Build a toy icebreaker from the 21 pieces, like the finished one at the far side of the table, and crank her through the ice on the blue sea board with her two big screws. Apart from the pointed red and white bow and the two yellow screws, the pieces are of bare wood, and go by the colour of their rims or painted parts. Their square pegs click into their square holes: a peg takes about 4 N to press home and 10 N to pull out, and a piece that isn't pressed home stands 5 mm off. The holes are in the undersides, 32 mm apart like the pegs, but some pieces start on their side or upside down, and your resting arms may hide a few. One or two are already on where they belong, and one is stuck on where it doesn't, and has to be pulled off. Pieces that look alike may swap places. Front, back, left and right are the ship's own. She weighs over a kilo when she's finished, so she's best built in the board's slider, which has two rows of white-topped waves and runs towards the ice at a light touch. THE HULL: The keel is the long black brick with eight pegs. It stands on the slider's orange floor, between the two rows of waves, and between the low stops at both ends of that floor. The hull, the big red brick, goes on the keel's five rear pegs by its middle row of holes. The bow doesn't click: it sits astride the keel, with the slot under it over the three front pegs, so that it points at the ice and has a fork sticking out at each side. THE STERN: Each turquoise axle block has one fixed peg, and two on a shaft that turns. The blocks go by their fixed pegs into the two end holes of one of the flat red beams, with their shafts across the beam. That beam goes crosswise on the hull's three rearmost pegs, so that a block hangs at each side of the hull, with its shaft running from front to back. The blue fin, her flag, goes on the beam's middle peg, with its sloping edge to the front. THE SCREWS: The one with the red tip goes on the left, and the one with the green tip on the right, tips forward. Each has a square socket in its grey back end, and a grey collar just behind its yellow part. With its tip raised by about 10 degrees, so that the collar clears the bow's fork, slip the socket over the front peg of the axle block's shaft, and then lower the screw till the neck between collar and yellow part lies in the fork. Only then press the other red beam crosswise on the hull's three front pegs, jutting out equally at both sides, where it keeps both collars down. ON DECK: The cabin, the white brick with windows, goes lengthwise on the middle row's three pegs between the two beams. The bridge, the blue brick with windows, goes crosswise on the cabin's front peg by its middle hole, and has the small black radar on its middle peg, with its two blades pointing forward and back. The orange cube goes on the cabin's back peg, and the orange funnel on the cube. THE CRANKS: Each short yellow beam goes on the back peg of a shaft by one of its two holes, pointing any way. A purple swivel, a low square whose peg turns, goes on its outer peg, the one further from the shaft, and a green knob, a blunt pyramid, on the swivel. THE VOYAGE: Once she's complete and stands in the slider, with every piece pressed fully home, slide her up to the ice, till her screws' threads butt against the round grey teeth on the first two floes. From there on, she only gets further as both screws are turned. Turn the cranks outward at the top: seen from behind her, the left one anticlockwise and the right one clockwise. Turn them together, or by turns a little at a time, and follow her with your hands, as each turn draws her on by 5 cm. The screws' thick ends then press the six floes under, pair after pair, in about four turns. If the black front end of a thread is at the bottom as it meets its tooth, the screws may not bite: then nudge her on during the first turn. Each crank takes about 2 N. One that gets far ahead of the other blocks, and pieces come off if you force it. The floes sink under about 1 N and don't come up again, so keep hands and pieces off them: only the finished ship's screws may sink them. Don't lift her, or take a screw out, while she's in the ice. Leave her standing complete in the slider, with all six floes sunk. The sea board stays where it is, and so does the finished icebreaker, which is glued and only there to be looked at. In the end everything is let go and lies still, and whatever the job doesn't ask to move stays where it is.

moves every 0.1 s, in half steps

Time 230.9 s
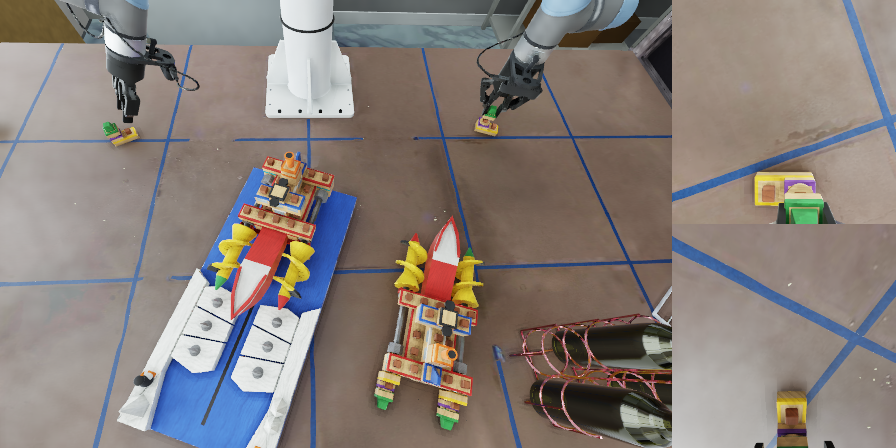C565 R369657398457586474551500414049 L619660412500600500404500529031

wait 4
L504500500
L508500502
L508504502
L506508502
L506510502
L504512500
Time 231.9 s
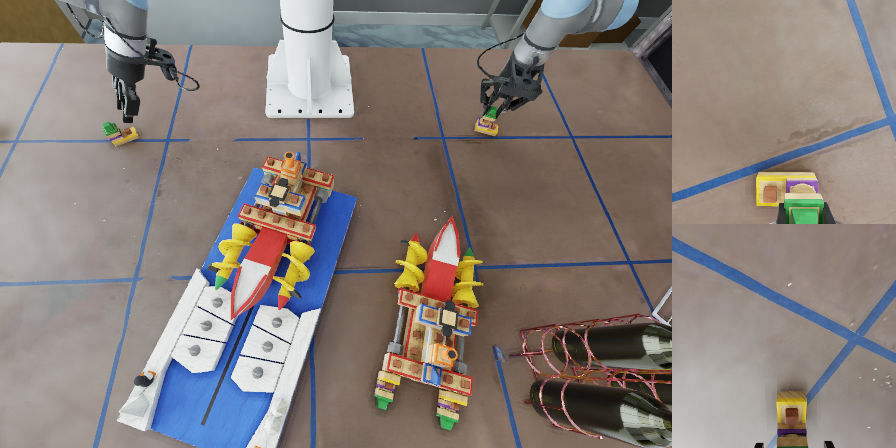C565 R369657398457586474551500414049 L619661412500600500404500529031

L502510500
L498510500
L498510500
L498508500
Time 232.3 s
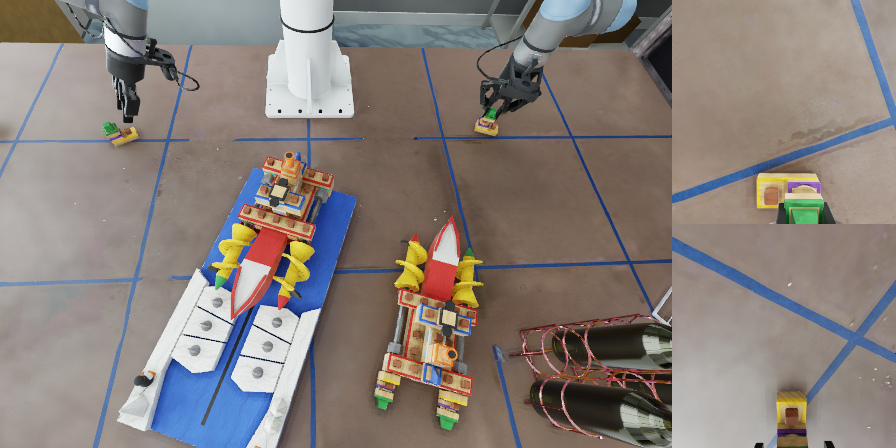C565 R369657398457586474551500414049 L620662412500600500404500529031

L498508500
L498508500
L500506500
L500506502
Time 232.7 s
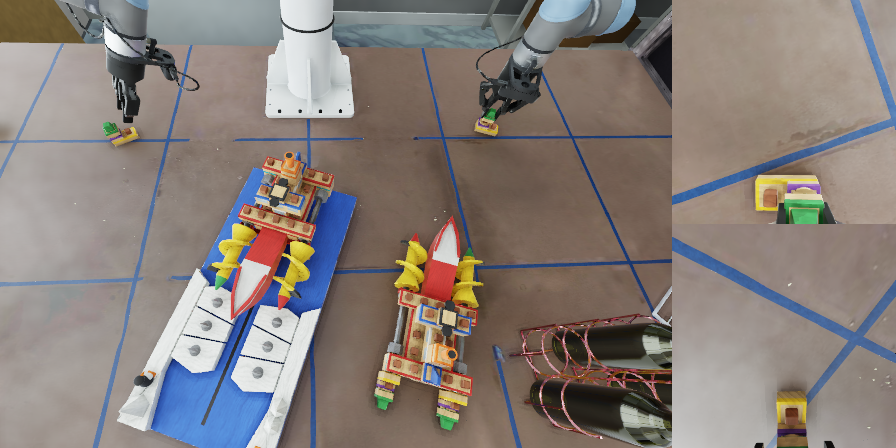C565 R369657398457586474551500414049 L620663412500600500404500529031

L500504502
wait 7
L500498502
L500494502
L500490502
L500488502
L500488500
L500490500
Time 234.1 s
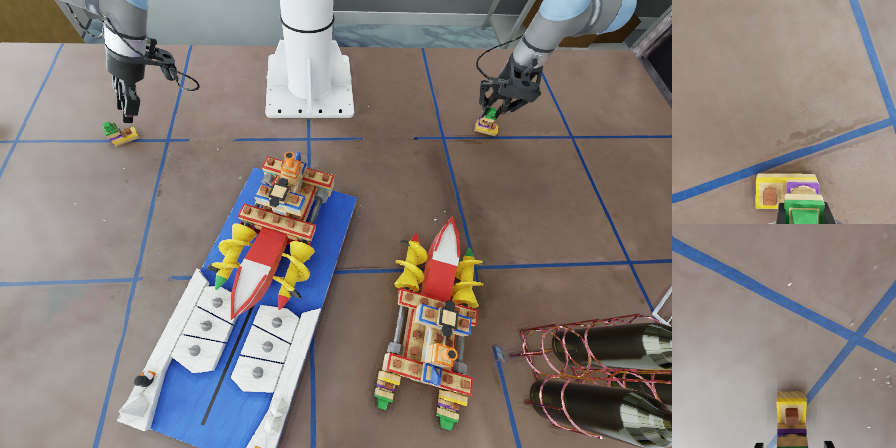C565 R369657398457586474551500414049 L619662412500600500404500529031

L500494500
L500496500
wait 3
L500498500498498500490
L500502500
L500506500
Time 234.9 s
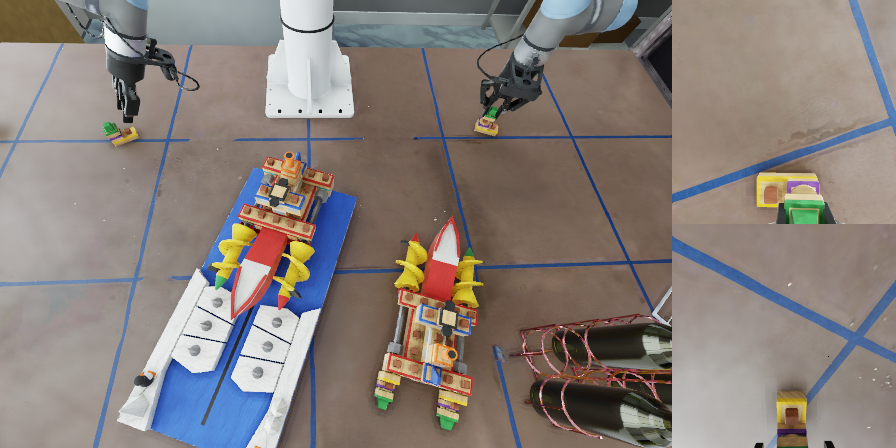C565 R369657398457586474551500414049 L620661412500600499404500529031

L500508500
L500510500
L502510500
L500510500
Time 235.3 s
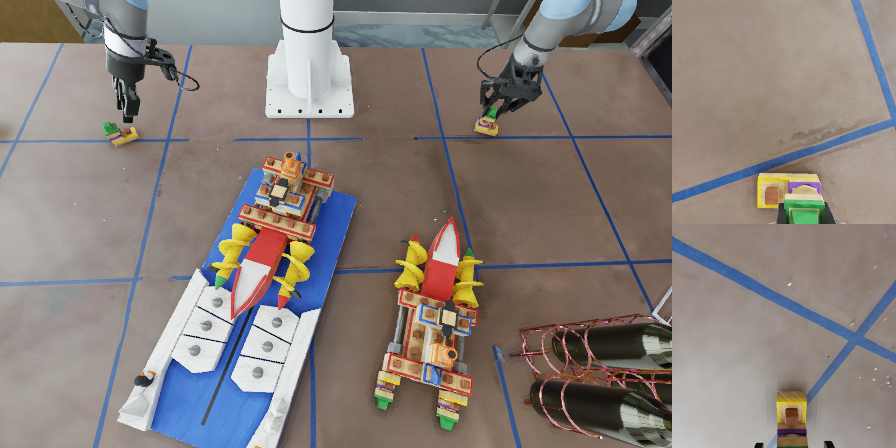C565 R369657398457586474551500414049 L620662412500600499404501528031

L498510500
L498510500
L498508500
L498506500
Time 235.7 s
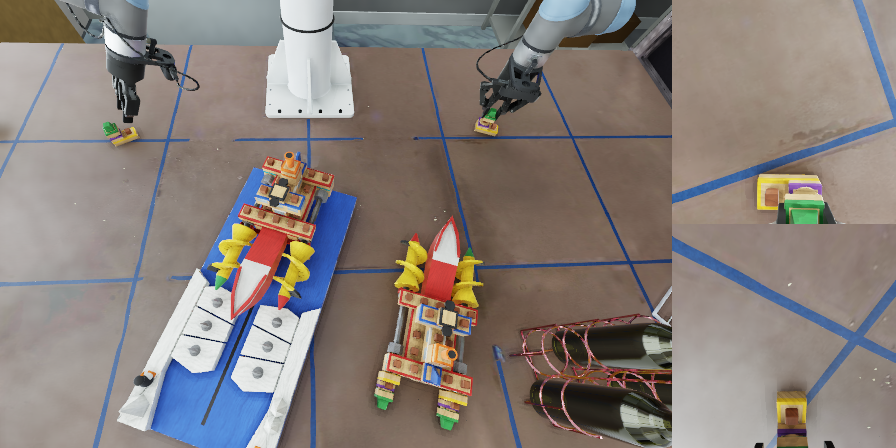C565 R369657398457586474551500414049 L620663412500600499404501528031

L498504500
L498504500
L498504500
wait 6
L500498502
L500494502
L500490502
L500488502
L500488500
L500492500
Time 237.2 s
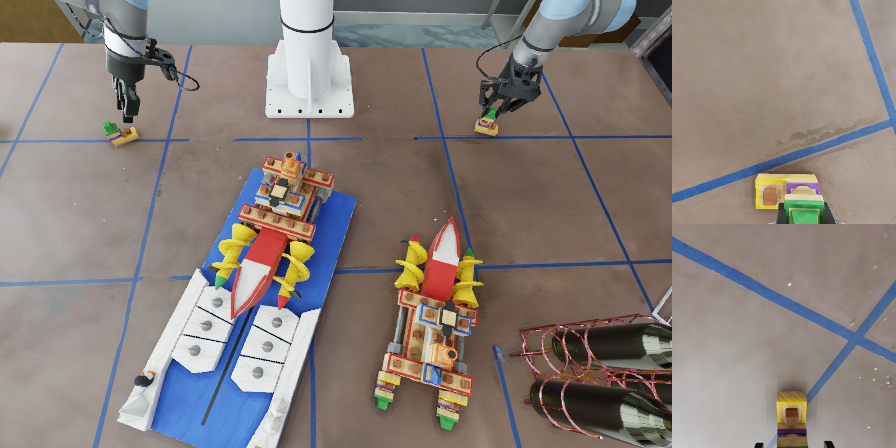C565 R369657398457586474551500414049 L619662412500600499404500528031

L500494500
L502496500
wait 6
L498504500
L498506498500498498490
L498510498
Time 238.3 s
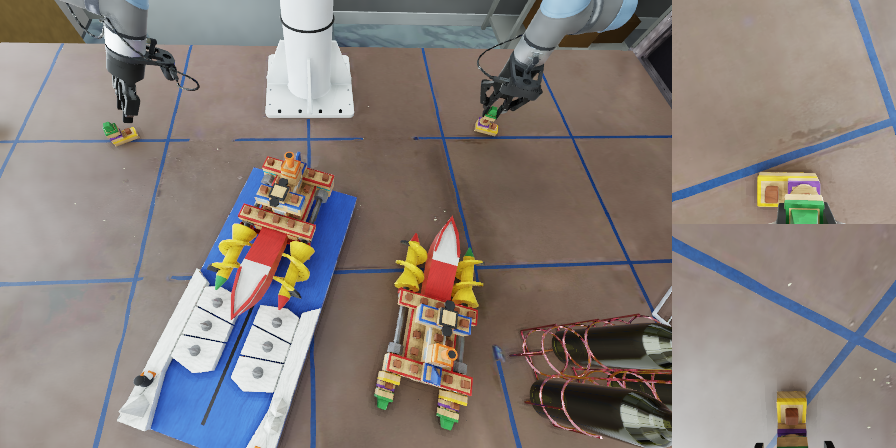C565 R369657398457586474551500414049 L620661412500600499404501528031

L498510498
L498510498
L500510500
L500510500
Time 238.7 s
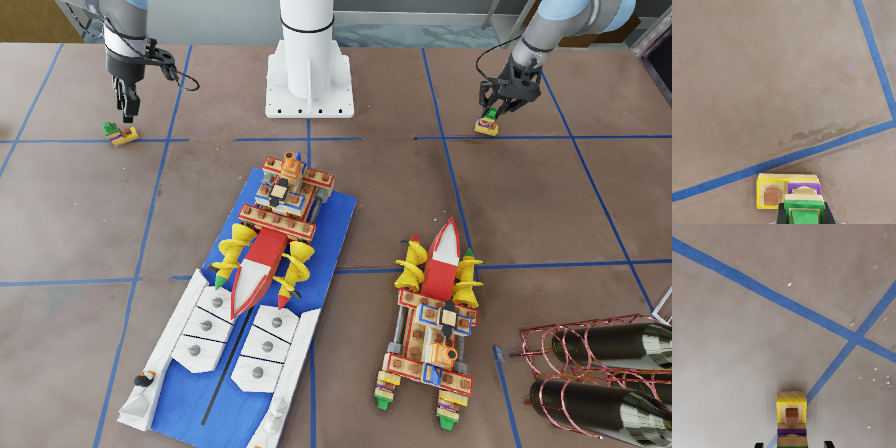C565 R369657398457586474551500414049 L620662412501600499404501528031

L498508500
L498508500
L496508500
L498506500
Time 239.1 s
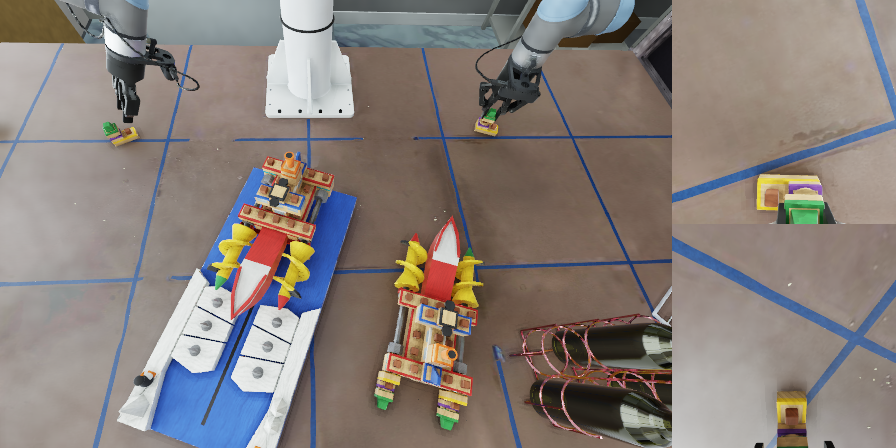C565 R369657398457586474551500414049 L620663412501600499404501528031

L498506500
L498506500
L498504500
L498504500
L498506500
L498506500
L498506500
L498506500
L498504500
L500504500
L498504500
L498506500
L498500500
L498496500
L498492500
L498488500
L498490500
L500492500
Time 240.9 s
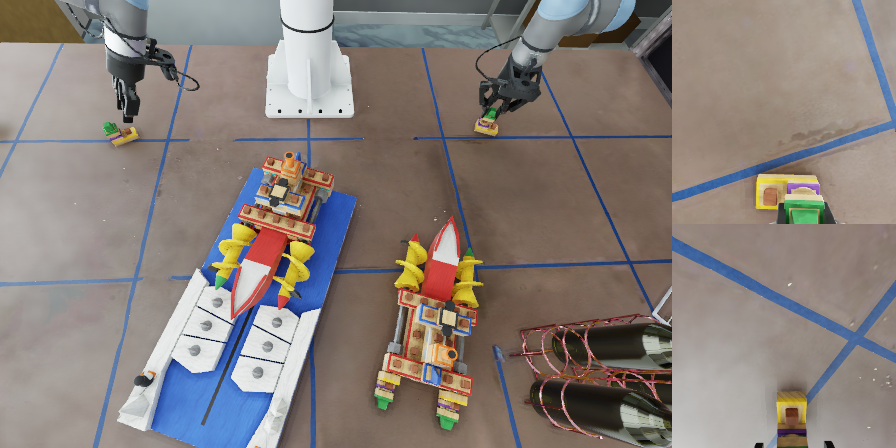C565 R369657398457586474551500414049 L619662412501600499404501528031

L500496500
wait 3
L498500502
L496500504
L498504502
L498506502
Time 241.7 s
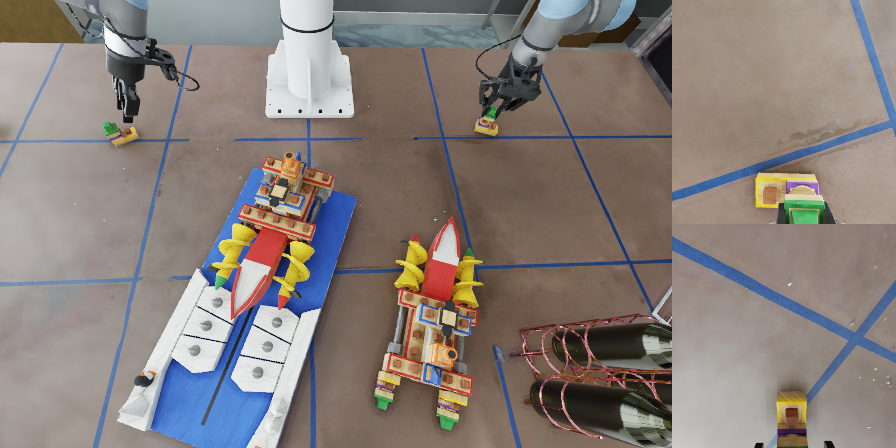C565 R369657398457586474551500414049 L619662412501600499404501528031

L498508502
L498510500
L498512500
L498512500
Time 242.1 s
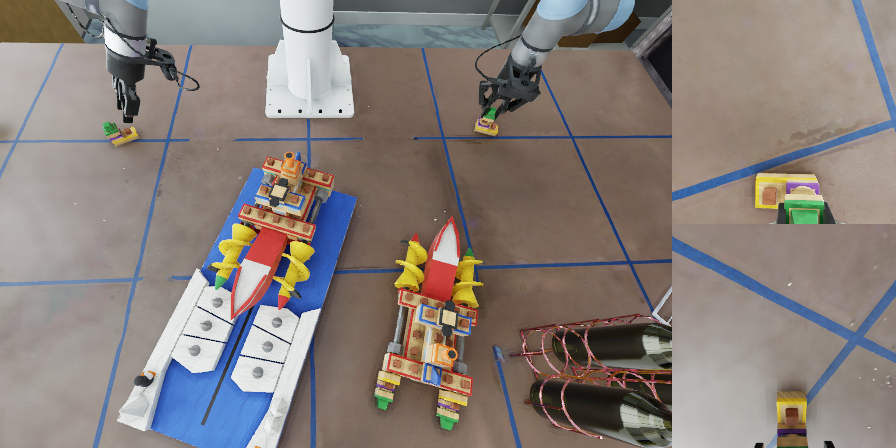C565 R369657398457586474551500414049 L619662412501600499404501528031

L498510500
L498510500
L498508500
L498506500
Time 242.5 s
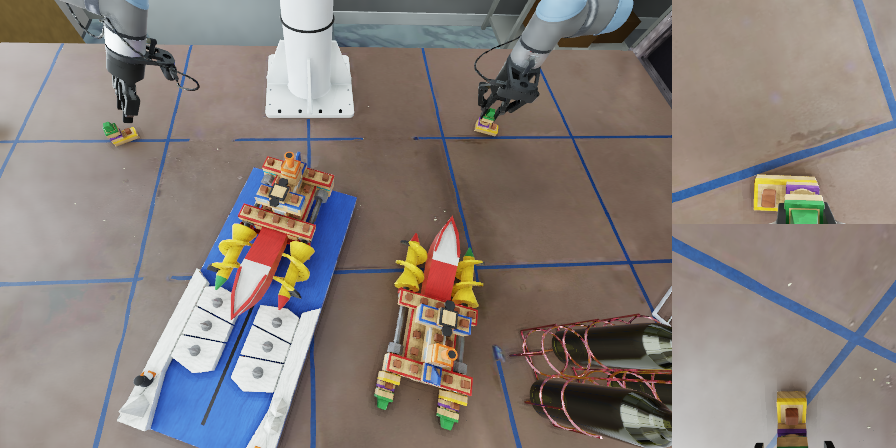C565 R369657398457586474551500414049 L619663412501600499404501528031

L500504500
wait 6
L500502500498506500490
L500504500498510500490
L502508500498510500490
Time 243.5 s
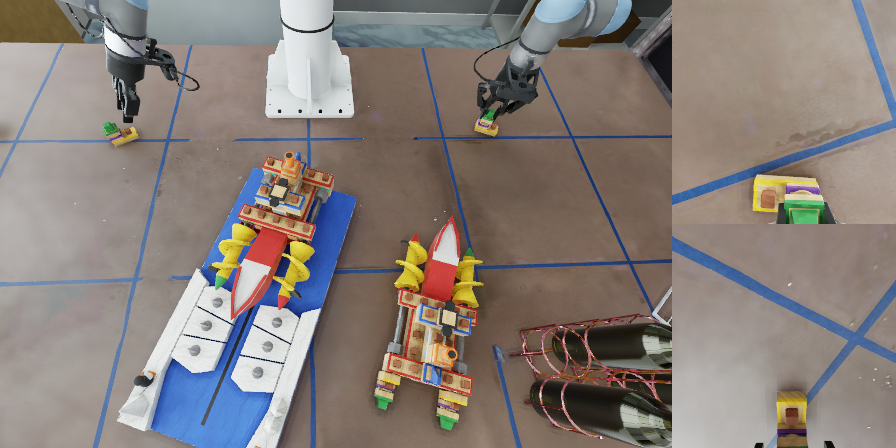C565 R369657398457586474551500414049 L619664412501600499404501529031

L502510500500508500490
L502510500
L502510500
L502508500
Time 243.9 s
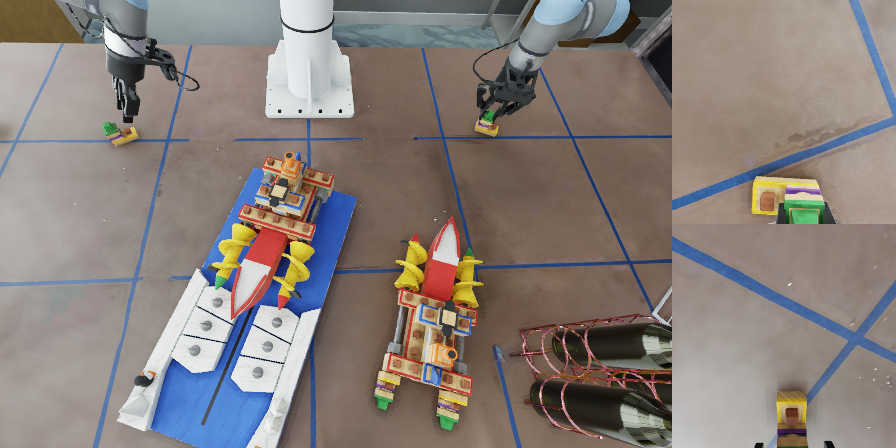C565 R369657398457586474551500414049 L619665412501600499405501532031

L502506500
L502504500
L502504500
L500502498
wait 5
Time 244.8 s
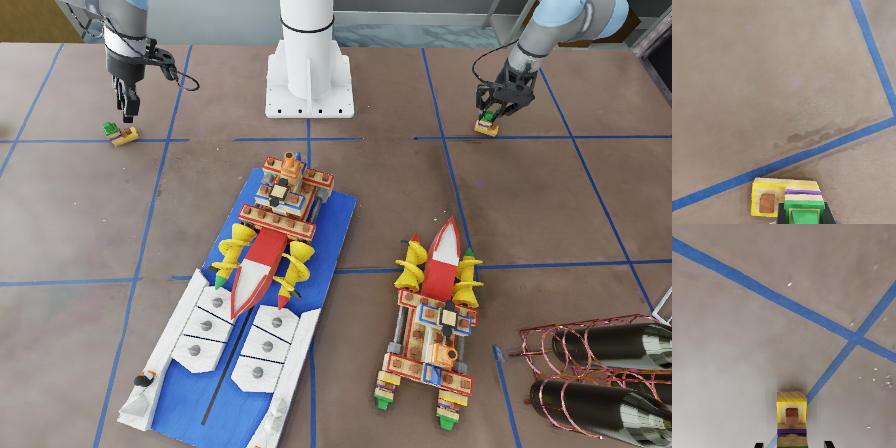C565 R369657398457586474551500414049 L619666412501600499405501532031

L502500498498500498518
L502498498498500498518
L502480498498500498518
L502460500498500500518
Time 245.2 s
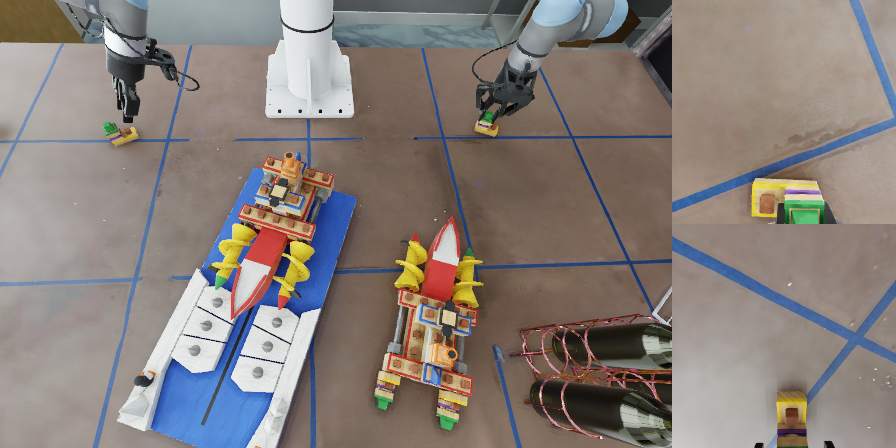C565 R369657398457586474551500414049 L619665412501600498405501532040

L504432500502482506516
L508410498505466512500
L518406493511436521500
L527410489517414527500
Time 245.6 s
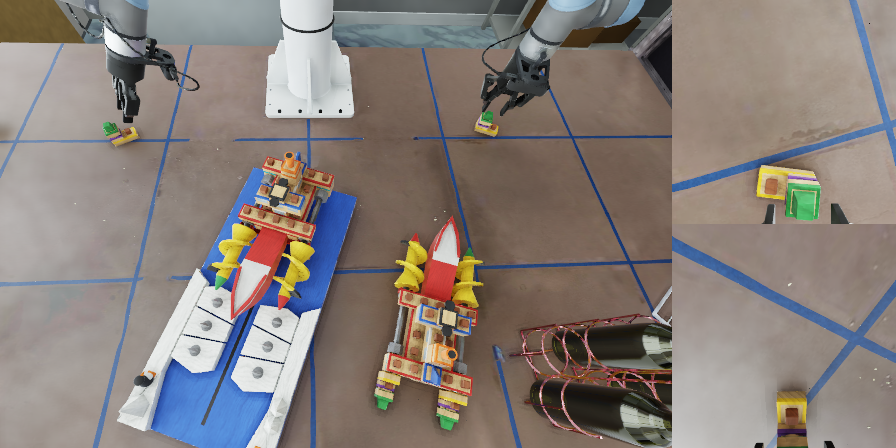C565 R369657398457586474551500414049 L620658412498600500403498523049

L535426488525398529500
L541440486531388531500
L547458484537382530500
L547470484541380530500
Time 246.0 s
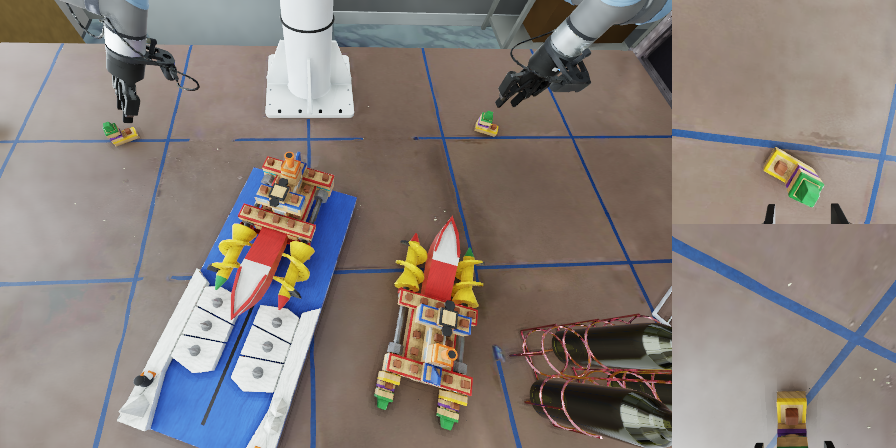C565 R369657398457586474551500414049 L625649410482598507405485473049

L545484484547382528500
L543494484551382526500
L539508486553390522500
L535520488555396520500
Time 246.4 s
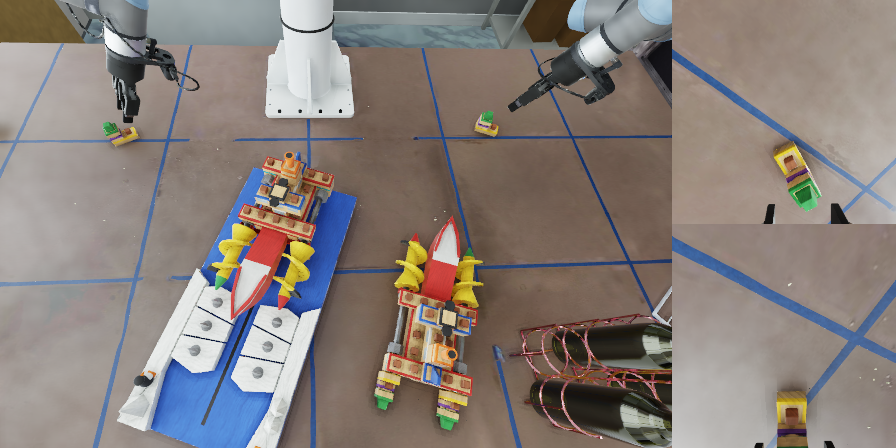C565 R369657398457586474551500414049 L629648409466593514432485428049

L522536491549414516500
L510548496544428512500
L496554502532452507500
L486556505520470505500
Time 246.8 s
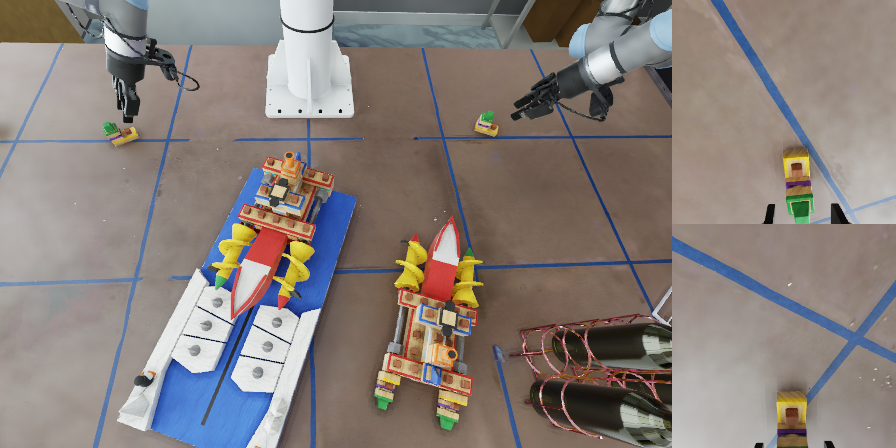C565 R369657398457586474551500414049 L631653408455588518458497409049

L486542505512484503500
L490528504506492502500
L494516502
L498508502
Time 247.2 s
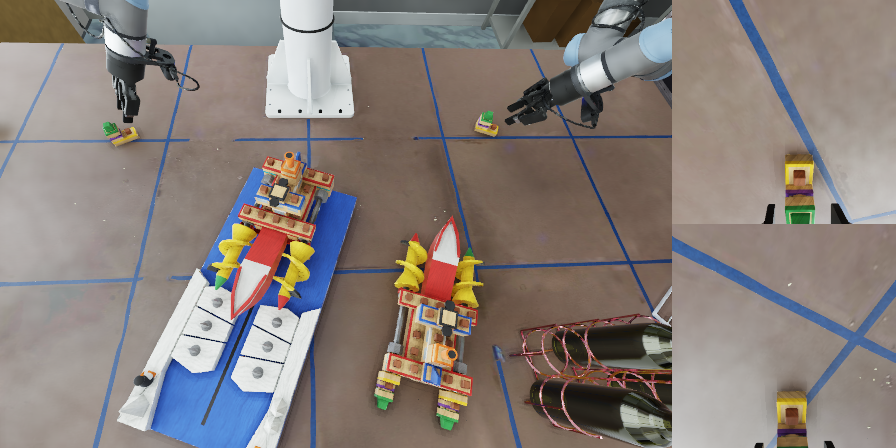C565 R369657398457586474551500414049 L630657409454587519463500407049

L498504500
hold
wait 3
L498514502
L496528502
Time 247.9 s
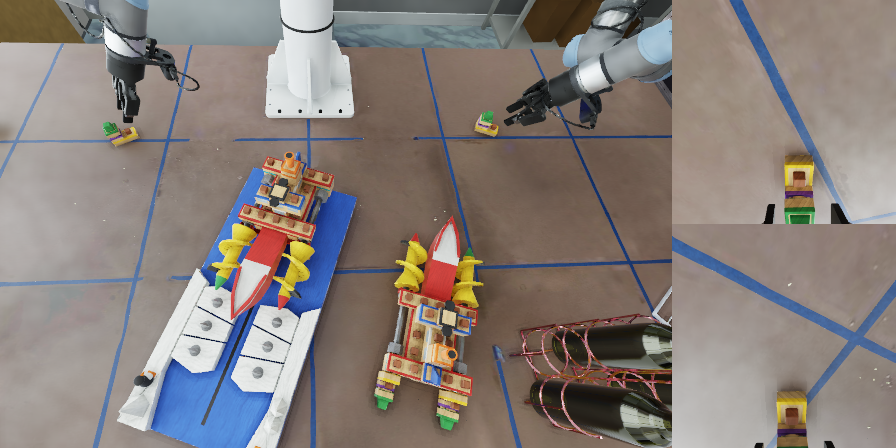C565 R369657398457586474551500414049 L629658409453586519463500407049

L494550504
L490566504
L486570507
L482568509
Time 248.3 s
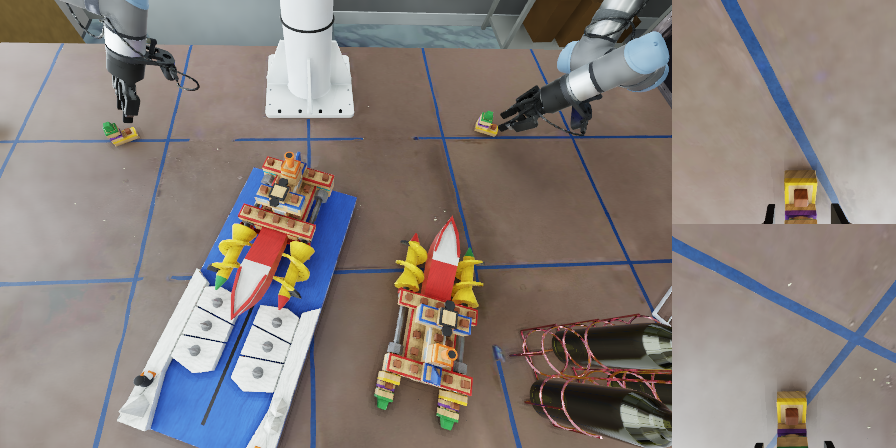C565 R369657398457586474551500414049 L628664409453586519463500407049

L480558509
L482546507
L486530505
L492518504
